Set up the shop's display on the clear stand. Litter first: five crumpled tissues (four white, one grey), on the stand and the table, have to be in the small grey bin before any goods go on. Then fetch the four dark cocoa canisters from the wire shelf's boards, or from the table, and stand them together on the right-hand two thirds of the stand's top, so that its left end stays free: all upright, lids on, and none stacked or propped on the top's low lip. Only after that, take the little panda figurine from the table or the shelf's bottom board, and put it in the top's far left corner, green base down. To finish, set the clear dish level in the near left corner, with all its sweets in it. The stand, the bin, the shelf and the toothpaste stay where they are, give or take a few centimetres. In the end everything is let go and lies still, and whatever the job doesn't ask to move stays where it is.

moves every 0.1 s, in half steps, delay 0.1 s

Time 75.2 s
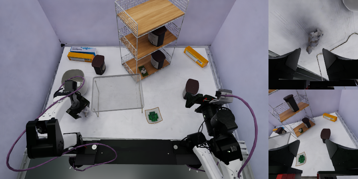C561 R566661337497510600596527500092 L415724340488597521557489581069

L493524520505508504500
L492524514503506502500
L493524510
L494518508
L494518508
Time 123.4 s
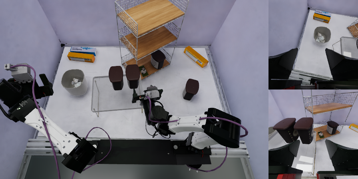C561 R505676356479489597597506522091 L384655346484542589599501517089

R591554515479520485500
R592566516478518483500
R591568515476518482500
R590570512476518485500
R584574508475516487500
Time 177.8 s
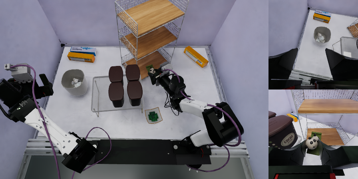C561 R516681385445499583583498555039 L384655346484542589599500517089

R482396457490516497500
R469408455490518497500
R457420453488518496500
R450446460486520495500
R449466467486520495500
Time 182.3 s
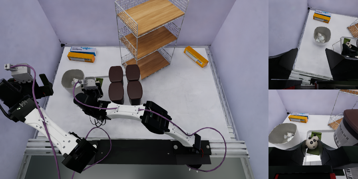C561 R437687368491510599600500509039 L384655346484542589599500517089

R518476503502506501500
R513480502
R507490500
hold
R500510500
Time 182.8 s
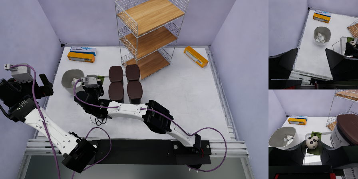C561 R440683368494509599600502506039 L384655346484542589599500517089

R498512499
R498510499
R498510499
R498508499
R497508500
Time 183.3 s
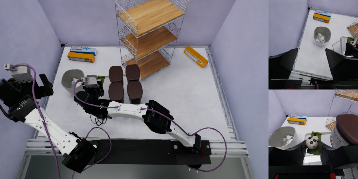C561 R440683368494509599600501506039 L384655346484542589599500517089

R496508499
R496506499
R496506499
R496516499497502498500
R496524499495504496500
R496522499
R494528501
R496538499
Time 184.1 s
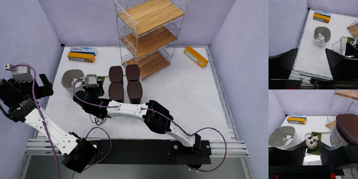C561 R440683368495511599600501505039 L384655346484542589599500517089

R496538499
R497540500
R497542500
R497544500
R496546499
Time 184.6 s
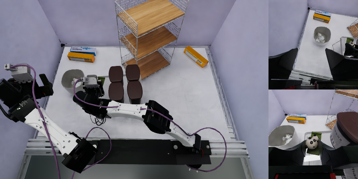C561 R440685368495511599600501505039 L384655346484542589599500517089

R494540501
R494536501
R494532501
R496528499
R496528499
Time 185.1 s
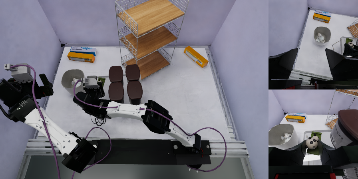C561 R440687368495512599600500505039 L384655346484542589599500517089

R496528499
R497528500501502498534
R498520499501502498534
R498508499500500500528
hold
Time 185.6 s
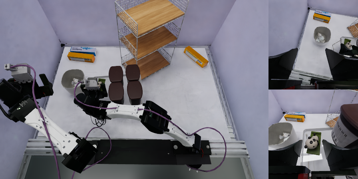C561 R440690368497511599600500503071 L384655346484542589599500517089

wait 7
R498486499
R498474499
R498456499
R498436499
R492416497500496503519
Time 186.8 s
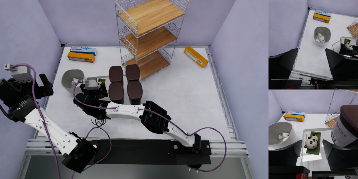C561 R440689368497512599600498503073 L384655346484542589599500517089

R489402494502494501519
R484390491502488501514
R482386487501484498500
R487410488499482494500
R506414489499478492500
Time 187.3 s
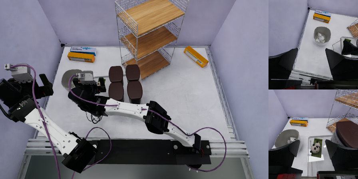C561 R437674368494510599600503506091 L384655346484542589599500517089

R522418494496474489500
R552416501492470491500 L520506500495504504460
R576402509492468497500 L540512500491510508460
R587406517492470501500 L550518500489512512460
R591420522492472501500 L564526495485516514481
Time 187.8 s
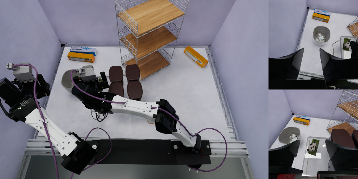C561 R440668366482515597598497519091 L385655347485543589599501516050

R585438520490470503500 L563536489482516517485
R584462515490468497500 L567546487477518518494
R585472513490468497500 L563548482477518521500
R586468512491468498500 L556550482477516521500
R588466508493468500500 L550550480479514522500
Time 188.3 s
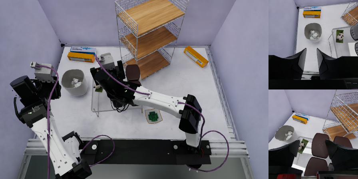C561 R461659371469524592595498532091 L403658346497547588599514496032

R559470501496474499500 L528538483482506517500
R560474500497474500500 L525536483484508518500
R561482498497472498500 L523536482484508518500
R580494500496470495500 L535538479483514522500
R563480502498478499500 L529532481487512518500
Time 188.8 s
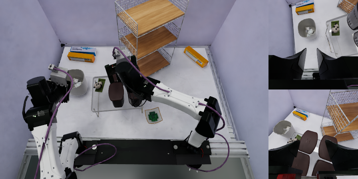C561 R475658372459530586590499543091 L413663344503554584596523482032

R563472499502476501500 L521532481487508518500
R562478494500474500500 L520534480489508519500
R579494494497470498500 L531538478487514520500
R564488498498478499500 L523532482489510514500
R559486491500474500500 L516530482491506516500
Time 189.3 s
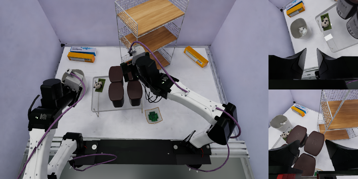C561 R491658374453534581587501550091 L423667341511559580588531464032

R557494487501470498500 L517532480491506518500
R574510488500468497500 L529536477490514520500
R560502492502476497500 L520530483491508516500
R551502488503472500500 L514530481494506518500
R546510485503468500500 L521534478495510521500
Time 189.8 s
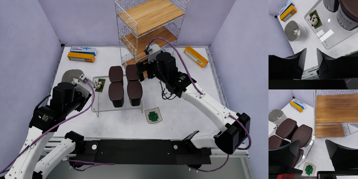C561 R505660375447537576583502556091 L430671338517563576579537452032

R550522487501470498500 L529538477493514522500
R554534490502472497500 L532540474493516522500
R538540486504468498500 L527538477495512524500
R529548484505466496500 L527538477495512524500
R524552488507466498500 L529540474497514525500
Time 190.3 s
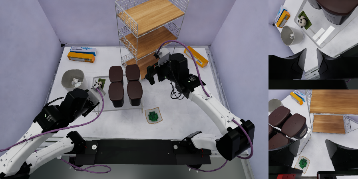C561 R517670374441544568577504564091 L439676333524567570565543437032

R516548492510466500500 L526538475499512524500
R513550492512466501500 L527540473501512526500
R505524496515472504500 L512530484503504520500
R496498499518478503500 L519532481505506521500
R488476503519482504500 L528534476506512522500
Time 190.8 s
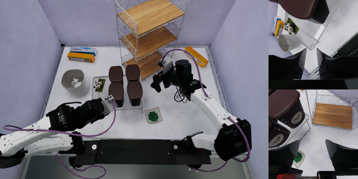C561 R523685372436549558569505572091 L449681327527572564548548426032

R488472506518486506500 L532534474506514522500
R489476504515488506500 L539538467508518523500
R491478506515490506500 L540538470511516523500
R495482504512492504500 L541532471511516518500
R499486502509494502500 L553532472512518517500
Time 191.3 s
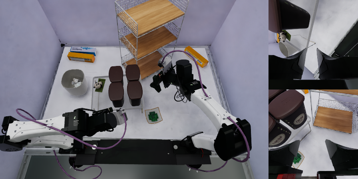C561 R521683372432545557565503576091 L458688319529575559528553420032

R500488500506498502500 L558532478515518514500
R500492500 L565530479516520512500
L574530485518522513500
L578530493518524513500
R501506498 L582528496520526513500
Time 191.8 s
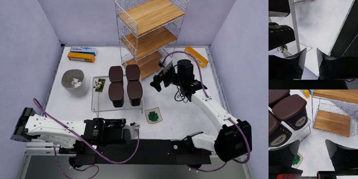C561 R521681372430542558563500577091 L471696312529577557508557418032

R501506498 L589524504520528510500
R501506498 L594520507520530510500
R501504498 L600520512520532507500
L580504512518524503500
L581506515516524502500
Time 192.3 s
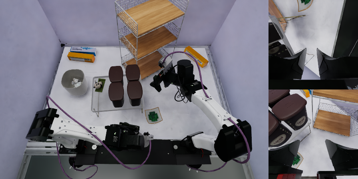C561 R521681372430542558563500577091 L485705311530577557487562423032

L584510515516524505500
L591518515516526505500
L574516515514522505500
L565510513512520504500
L560502512512518501500
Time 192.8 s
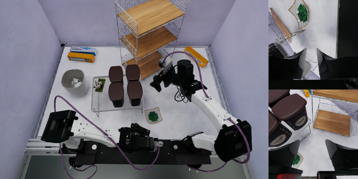C561 R521681372430542558564500577091 L497712312534575556473565429032

L559502511512516501500
L549506511510514503500
L542504511509510502500
L536500512507508500500
L533496509507508500500
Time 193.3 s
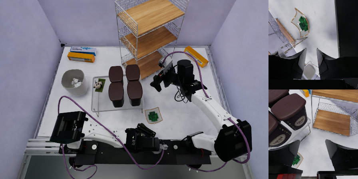C561 R521681372430542558564500577091 L505715313537574556465567434032

L528496509506506499500
L528498509507506500500
L528500509507506500500
L524498508504504501500
L517494508
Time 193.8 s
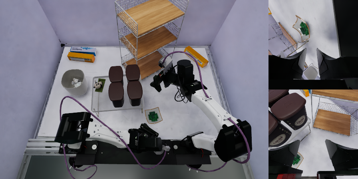C561 R521682372430542558564501577091 L508716313538574556462568437032

L512490507
L510488507
L508490506
L508490506
L507492508
L502494507
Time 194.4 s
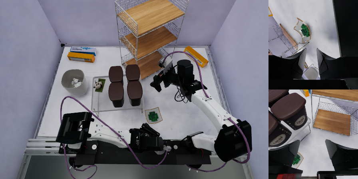C561 R521682372430543558564501577091 L510716313539573555461568438032

L499498504
hold
hold
hold
hold
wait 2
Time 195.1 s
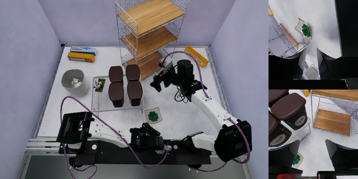C561 R521682372430543558564501577091 L511716314539573556461568438032

hold
hold
L504508505
L507514510
L512522517
L517524520
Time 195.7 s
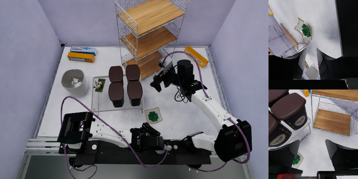C561 R521682372430543558564501577091 L511716314539573557461568438032

L521524523
L525524521499502494500
L527524517499502494500
L526522515498504493500
L522518511496504495500
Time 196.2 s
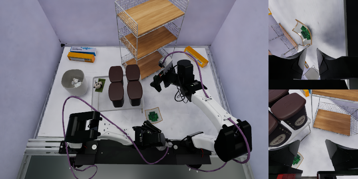C561 R521682372430542558564501577091 L513721319537572559461569439032

L520514510496504495500
L520514507496504495500
L518516506495504496500
L518516503495504496500
L516514505494504495500
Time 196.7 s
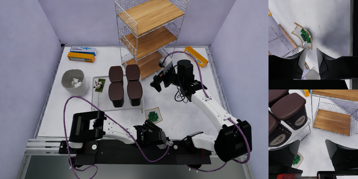C561 R521682372430542558564501577091 L514724322537572559461570440032

L519512504494504495500
L516510502494502495500
L513508500495502496500
L511506496495504496500
L508504496495504496500
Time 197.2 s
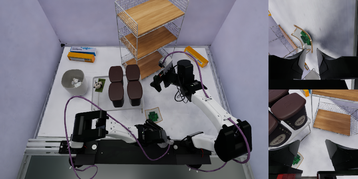C561 R521682372430542558564501577091 L516725323537572559461570440032

L508504496495504496500
L506506495495502496500
L505506496
L502504497
L501504498
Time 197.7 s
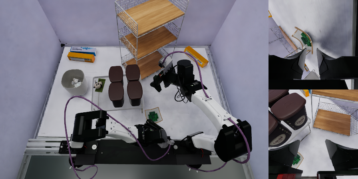C561 R521682372430542558564501577091 L517726323539572558462570439032

L498504499
L497502500
L497502500
L497502500
L497502500
L497502500
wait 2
L497500500500500500468
L497500500500500500468
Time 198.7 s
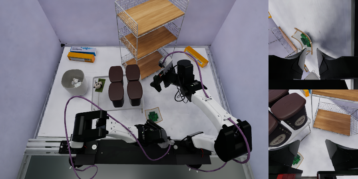C561 R521682372430542558564501577091 L517726323540572557462569439032

L497502500500500500479
hold
hold
hold
L496492499
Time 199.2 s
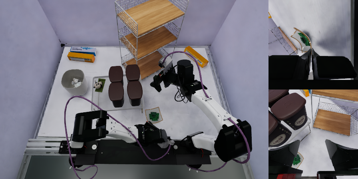C561 R521682372430542558564501577091 L517726323540572557461569439001

L497482498
L498462499
L497442498
L502428477500502500499
L516414455500506497499
L517398430499508494499
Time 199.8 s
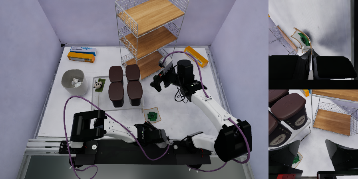C561 R521682372430542558564501577091 L515724322537574556459567439001

L507388410498512496499
L477378413500512497499
L455370427500510500499
L433366453502506501499
L423366470503506502499
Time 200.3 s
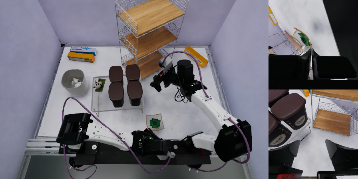C561 R521682372430542558564501577091 L514709307542576550452565441001

L415368484503506502499
L410370493503506502499
L406374500503508502499
L403376503503508502499
L400384508504510505499
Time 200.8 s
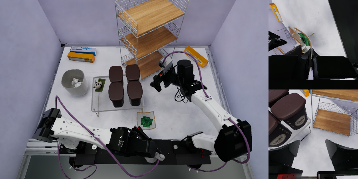C561 R521682372430542558564501577091 L500688304544576547450565443001

L398388509502510507499
L396396520502510507499
L392402525502510507499
L396416530502508507499
L401426533502508507499
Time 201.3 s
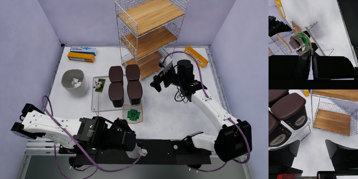C561 R521682372430542558564501577091 L483669306547576545448565445001

L413442533502506507499
L415452534501504508499
L415456531501504506499
L420458530
L417464531500502503499
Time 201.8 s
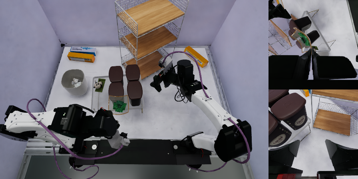C561 R521682372430542558564501577091 L470661313545577546448564444001

L415470531499502502499
L421478529499502502499
L420492528499502502499
L422504522499502502499
L442512514498506503499
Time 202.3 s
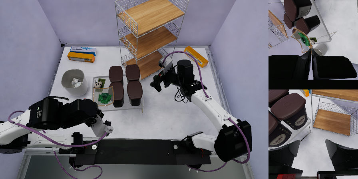C561 R521682372430542558564501577091 L451657321542576549454565439001

L451526509498506503499
L461532506499510502499
L464544508500508500499
L467542511504508495499
L495548516508520493499
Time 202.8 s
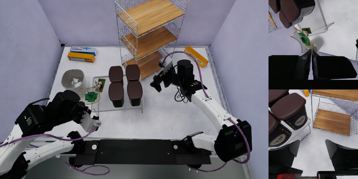C561 R521682372430542558564501577091 L437663325535578552460563433001

L517558525510530490499
L538560533513538490499
L550546537517542488499
L557526537520542487499
L555510533521538488499
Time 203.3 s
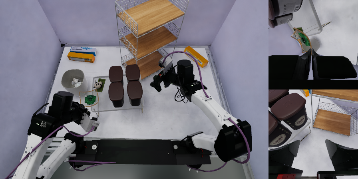C561 R521682372430542558564501577091 L432679329536578551459562433001

L548504523518528489499
L541500515516520492499
L537500510512514491499
L531500508510512493499
L523502509508504493499
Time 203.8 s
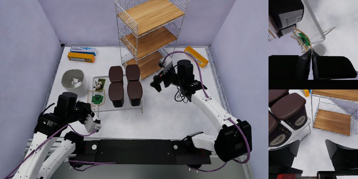C561 R521682372430542558564501577091 L438683332545575549452567443001

L516498509508502493499
L518498506505502494499
L516500505505500494499
L516500505505500494499
L515498504505500494499
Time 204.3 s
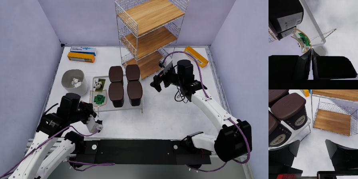C561 R521682372430542558564501577091 L440685332545574550452567444001

L509492504505500494499
L508488506505500494499
L509490504505502494499
L510490503505502494499
L509490502504502495499
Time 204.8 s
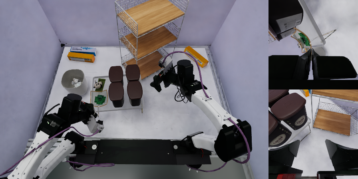C561 R521682372430542558564501577091 L441686333546573550453568444001

L507494500
L506498499
L506498499
hold
hold
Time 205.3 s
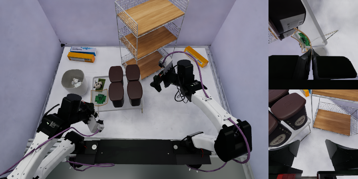C561 R521682372430542558564501577091 L441685333547572551454570445001

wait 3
L500508500
L497516500500498500499
L497518500
L498522499
L498518499
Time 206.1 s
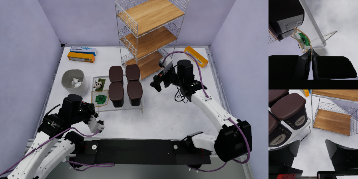C561 R521682372430542558564501577091 L441687333547572551454569445001

L497514500
L495514504
L495516504
L495516504
L493514502
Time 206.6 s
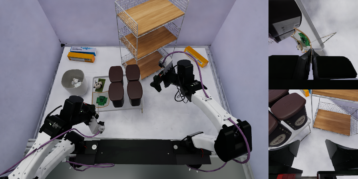C561 R521682372430542558564501577091 L442690333548572550454569445001

L495508504
L495504504
L495502504
L493502502
L494502501
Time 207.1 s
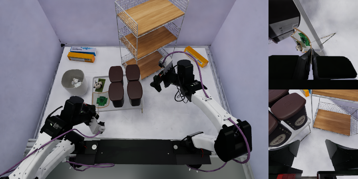C561 R521682372430542558564501577091 L442691333548572550454570445001

L494502501
L494502501502496501524
L497502500500498500524
L499502502500498500521
L498506496
